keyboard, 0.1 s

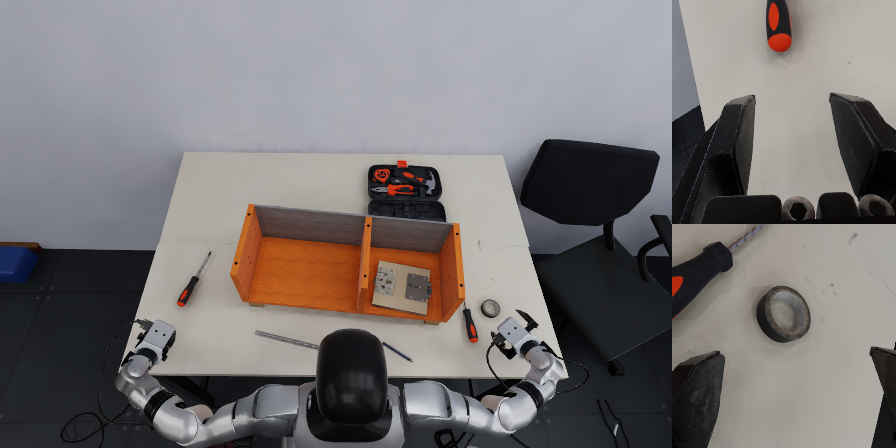R 481 1025 347, -13 58 80, 66 -55 51, 84. L -421 1013 321, 1 59 81, 86 41 -31, 40. Camera 1094, 2 84 54, 100 -2 0

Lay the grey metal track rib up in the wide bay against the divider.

L> d20 f1 s1 k2 e4 x7
